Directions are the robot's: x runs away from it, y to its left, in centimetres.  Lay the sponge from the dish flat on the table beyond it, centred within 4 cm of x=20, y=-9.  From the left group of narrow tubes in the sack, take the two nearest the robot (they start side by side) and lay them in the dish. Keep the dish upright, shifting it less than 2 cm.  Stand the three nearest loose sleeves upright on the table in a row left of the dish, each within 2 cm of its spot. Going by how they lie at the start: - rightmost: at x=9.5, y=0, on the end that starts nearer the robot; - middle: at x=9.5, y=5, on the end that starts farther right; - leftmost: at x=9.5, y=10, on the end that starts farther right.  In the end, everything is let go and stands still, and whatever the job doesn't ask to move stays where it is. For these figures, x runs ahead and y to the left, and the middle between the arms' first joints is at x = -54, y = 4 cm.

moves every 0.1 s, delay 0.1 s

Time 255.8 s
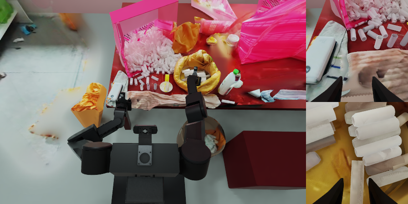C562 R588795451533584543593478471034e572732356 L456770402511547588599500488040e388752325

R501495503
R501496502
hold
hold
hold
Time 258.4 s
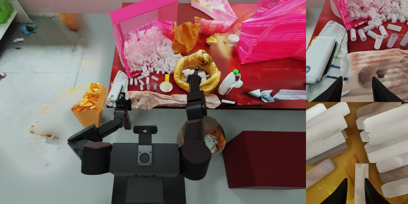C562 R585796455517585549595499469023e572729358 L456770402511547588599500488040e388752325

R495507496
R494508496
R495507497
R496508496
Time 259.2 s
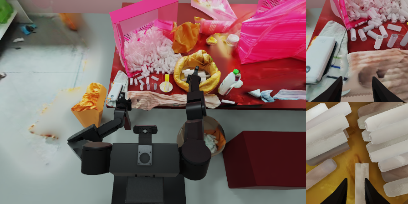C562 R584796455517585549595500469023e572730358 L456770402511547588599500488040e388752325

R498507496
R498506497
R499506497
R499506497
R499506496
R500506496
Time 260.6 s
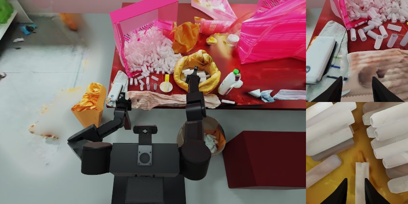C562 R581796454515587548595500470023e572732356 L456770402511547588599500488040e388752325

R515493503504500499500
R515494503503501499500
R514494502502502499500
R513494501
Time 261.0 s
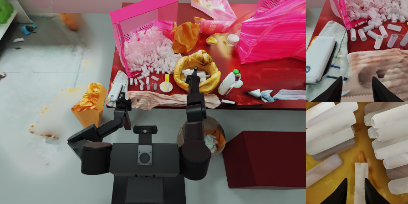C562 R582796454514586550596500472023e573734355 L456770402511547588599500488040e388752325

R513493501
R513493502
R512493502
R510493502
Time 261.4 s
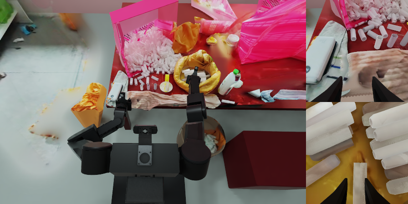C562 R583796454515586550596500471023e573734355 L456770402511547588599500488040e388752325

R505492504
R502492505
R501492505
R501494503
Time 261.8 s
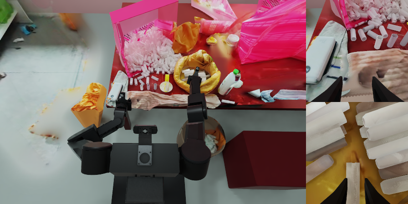C562 R585796453515585550596500470023e574734355 L456770402511547588599500488040e388752325

R501494503
R500494504
R500494504
R500495503
hold
R500502499
R500502499
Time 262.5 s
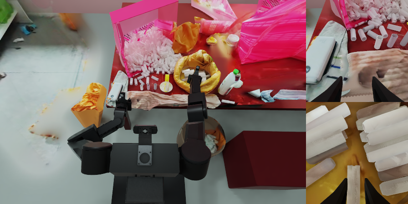C562 R585795454516585550596500470023e574733355 L456770402511547588599500488040e388752325

R500502499
R500502499
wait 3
R496502499499500500505
R493503499499500500505
R491502500
R494504500
R494506500
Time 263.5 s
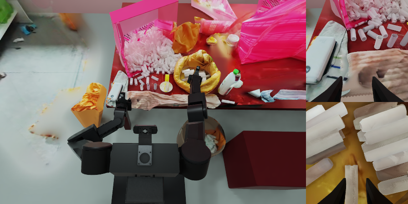C562 R586795454517585550595500469027e574733355 L456770402511547588599500488040e388752325

R494507500
R493506500
R494506499498500501495
R494507499498499501495
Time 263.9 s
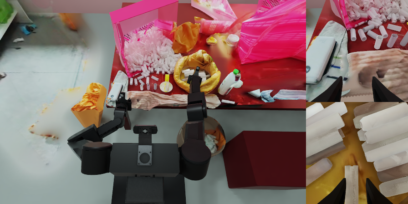C562 R585796454517585550595500469026e573732356 L456770402511547588599500488040e388752325

R494507499
R495507498
R495505498
R495504498
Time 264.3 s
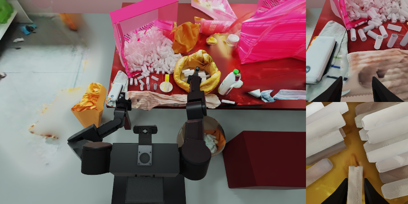C562 R585797454516585550595500469022e572729358 L456770402511547588599500488040e388752325

R495504498
R495503499
R495502500
R495502499
R496502499
R497501500
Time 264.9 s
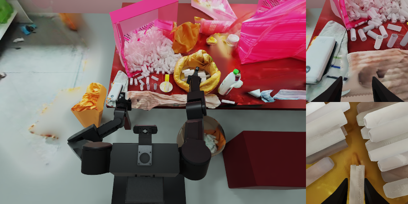C562 R584798454516586549595500469022e572729358 L456770402511547588599500488040e388752325

R498503499
R498503499
R498502499
R499502499
R499502499
R499503499
R499502499
R499502499
hold
R501502499
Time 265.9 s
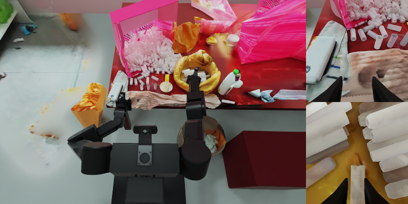C562 R584798454516586549595500470022e571730358 L456770402511547588599500488040e388752325

R500500499500500500495
R500500499500501500495e500502499
R501502499500500500495
R503500500500500499495
R505500499500500499495
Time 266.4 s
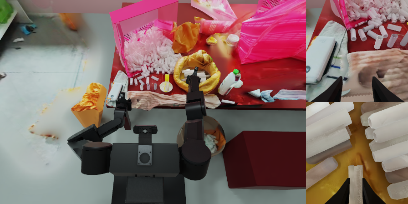C562 R583798455515585550595501470016e571730358 L456770402511547588599500488040e388752325

R504500499500501499495
R504500500500501499508
hold
R503500499
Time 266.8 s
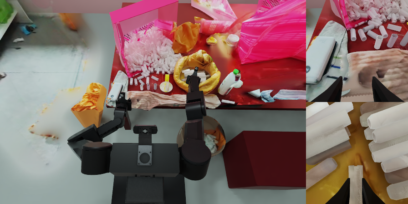C562 R583798455516585550595500470016e571730358 L456770402511547588599500488040e388752325

R502499499
R502499499
hold
hold
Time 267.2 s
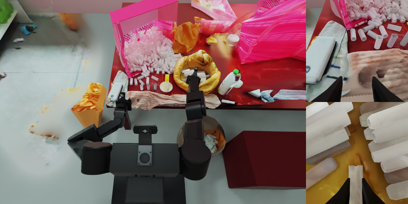C562 R583798455516585550595500470016e571730358 L456770402511547588599500488040e388752325

hold
R501497503
R501494506
R506490505
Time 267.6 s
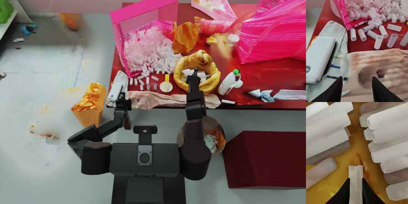C562 R584798455516585550595500470016e571728359 L456770402511547588599500488040e388752325

R505485505
R504478508
R503470510
R500472514505498500500
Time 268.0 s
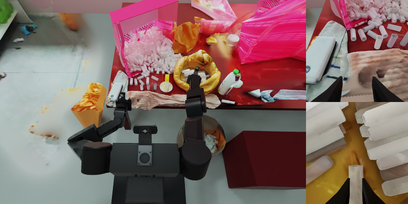C562 R584795454515588545595500469016e571725360 L456770402511547588599500488040e388752325

R503483510505499499500
R502489507503500500500
R501490506
R501490506
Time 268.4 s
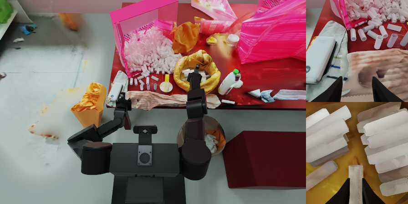C562 R584793455515587547595500469016e572727359 L456770402511547588599500488040e388752325

R502490506
R501491505
R501493504
R501494503
R500497502
R500498502
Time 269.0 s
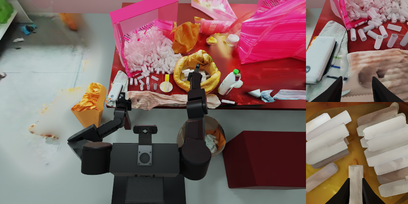C562 R585791456515586548595500470016e573726359 L456770402511547588599500488040e388752325

hold
R499497501
R499498501
hold
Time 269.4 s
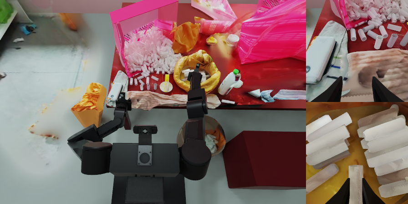C562 R585791457515586549595500470016e573726359 L456770402511547588599500488040e388752325

hold
hold
hold
hold
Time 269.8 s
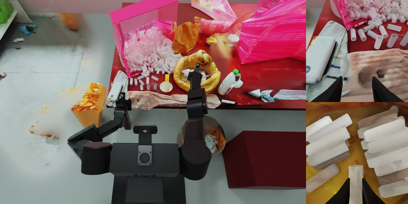C562 R585791457515586549595500470016e573727359 L456770402511547588599500488040e388752325

hold
R497485500
R495470499
R488461503504497499500
R484468498503497499500
R473485494501496499500
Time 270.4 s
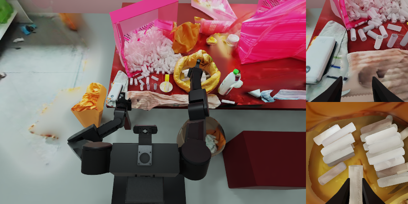C562 R582779457514587548595502469016e575730357 L456770402511547588599500488040e388752325

R465496492499495498500
R465504490498495499500
R458506490498493500500
R456507489498493500500
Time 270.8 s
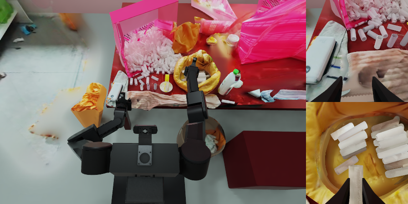C562 R573774455513587547596501472016e574734355 L456770402511547588599500488040e388752325

R459507489498494499500
R459508488498494499500
R458509487498494500500
R460511487498494500500
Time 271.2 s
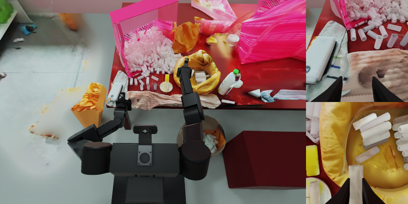C562 R557774452509588546598500479016e568738354 L456770402511547588599500488040e388752325

R460513488498494500500
R459515487497494500500
R462515487497495499500
R464516487498495499500
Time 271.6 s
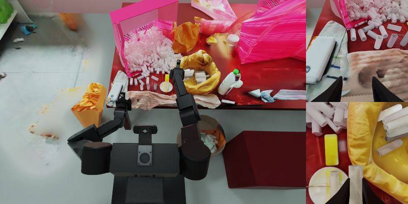C562 R545776450507589545599500484016e564741354 L456770402511547588599500488040e388752325

R469517488498496500500
R473517489498496500500
R477515490498497500500
R485513491498498499500
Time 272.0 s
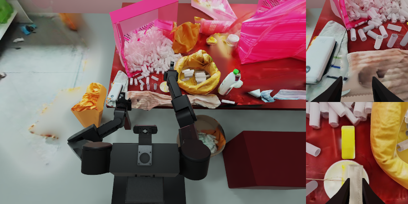C562 R534779448504590544599501489016e558743354 L456770402511547588599500488040e388752325

R489515492
R490517492
R489518492497499500500
R488518492497498500500
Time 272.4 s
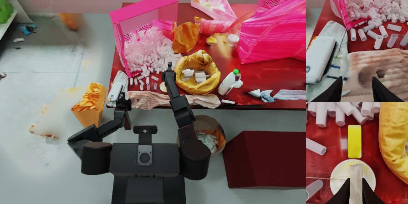C562 R531779448504589545599501490016e556743354 L456770402511547588599500488040e388752325

R491519492497499499500
R492519491497499499500
R491519491497499499500
R493518491497499499500
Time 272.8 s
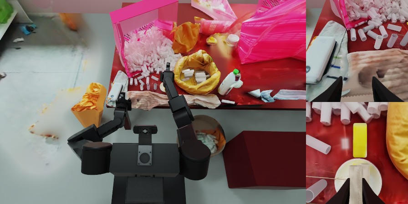C562 R528781448503589545600501491016e555743355 L456770402511547588599500488040e388752325

R496517492497499499500
R498516492
R498515492
R498515492
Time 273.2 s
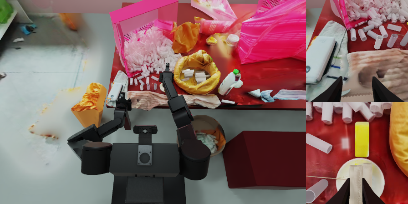C562 R528781448503590544600501491016e554743354 L456770402511547588599500488040e388752325

R498514492
R498512494
R498506497
hold
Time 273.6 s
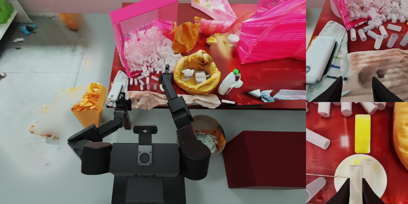C562 R527785446504591542600500491016e554745354 L456770402511547588599500488040e388752325

hold
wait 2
R500507500
R500514500
R500513498
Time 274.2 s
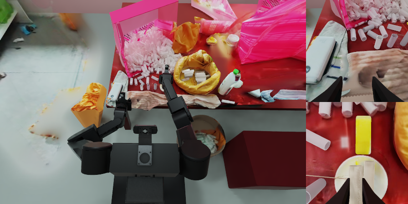C562 R527786447504590544600500491016e553745354 L456770402511547588599500488040e388752325

R500514497
R500511500
R499512500
R500508499
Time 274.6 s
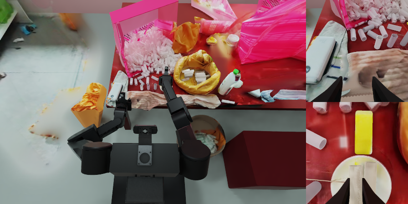C562 R527790446505590543600498491016e553745353 L456770402511547588599500488040e388752325

R500506499
R500506500
R500509500
R499506499
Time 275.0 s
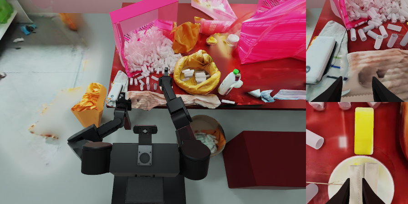C562 R527793446506590543600498492016e552745353 L456770402511547588599500488040e388752325

R499505499
R499505500
R499505499
R499502499
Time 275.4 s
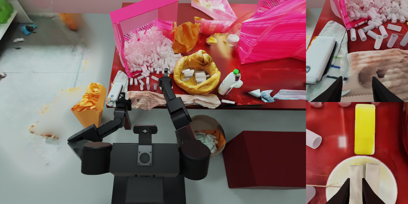C562 R527795446506590543600497492016e551745353 L456770402511547588599500488040e388752325

R499501500499501502514
hold
hold
R500498501500501502495
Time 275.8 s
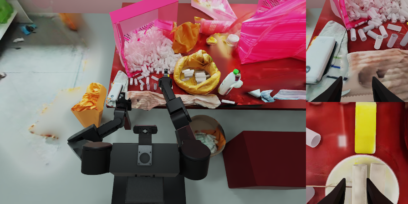C562 R527796446505591542600498492029e551745354 L456770402511547588599500488040e388752325

R501498501500501502495
R500498501500500501495
R501498501
R501498501
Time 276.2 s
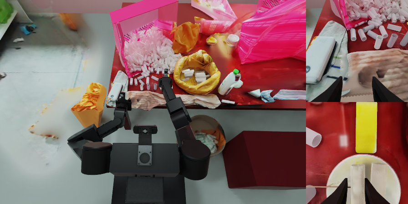C562 R527796446505591542600499491022e551745353 L456770402511547588599500488040e388752325

R501498501
R501498501
R501498501
R500498501
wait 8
R500488499
R500476498
R501467499503500501495
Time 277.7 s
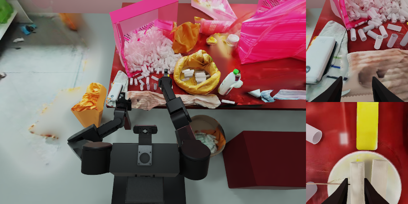C562 R526794445504592539600500491022e552745353 L456770402511547588599500488040e388752325

R510467498504501500495
R523479491503503499495
R530491485502505499495
R530497483502505499495
